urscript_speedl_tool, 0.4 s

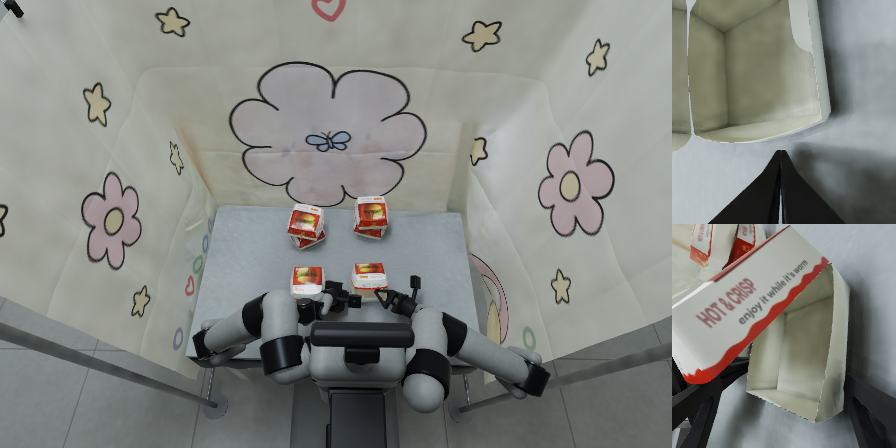R 170 1271 462, -72 36 60, 55 82 15, 84. L 41 1302 476, 53 74 42, -6 52 -85, 0. Camera 1326, 0 86 51, 100 0 0

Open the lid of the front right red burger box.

speedl(in_tool([0.000, 0.012, -0.005, -0.23, -0.01, -0.17]), a=5) # right
rq_move(19) # right
speedl(in_tool([0.045, -0.001, -0.075, 0.04, 0.17, 0.00]), a=5) # left
rq_move(251) # left
